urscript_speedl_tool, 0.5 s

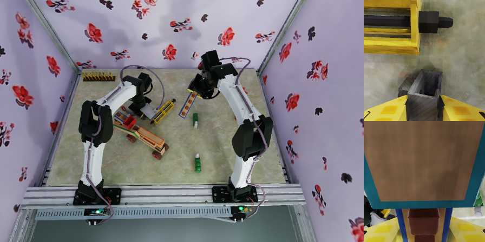R 74 703 543, -39 87 31, 83 48 -30, 31. L -187 871 528, 1 100 2, -60 2 -80, 26. Camera 912, 2 88 48, 100 -2 0

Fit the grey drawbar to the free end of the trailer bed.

speedl(in_tool([0.000, 0.000, 0.000, 0.00, 0.00, 0.00]), a=5) # right
rq_move(255) # right
speedl(in_tool([-0.001, -0.001, 0.000, 0.00, 0.00, 0.00]), a=5) # left
rq_move(255) # left
